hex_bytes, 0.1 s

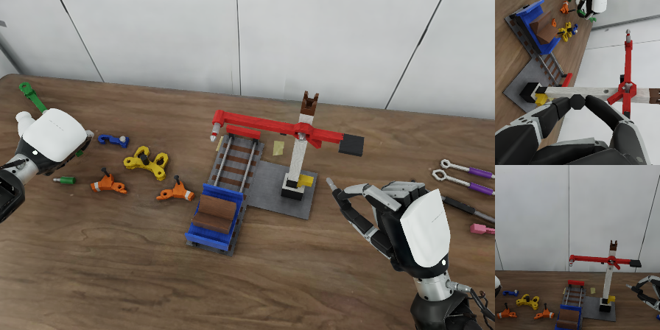R 142 542 224, -69 40 60, -20 -91 37, 14, tips -7 139 176, -5 173 171, -12 129 110, -34 125 105, -51 127 109. L -379 726 423, -16 96 24, 75 -4 66, 13, tips 51 139 168, 46 173 162, 41 132 105, 62 128 97, 78 128 96. Camera 759, -1 88 47, 100 1 0

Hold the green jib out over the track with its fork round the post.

800800800800800800FFF80080080080080080080080080080080080080080080080F8067DA800800800FFF800800800800800800800800800800800800800800800
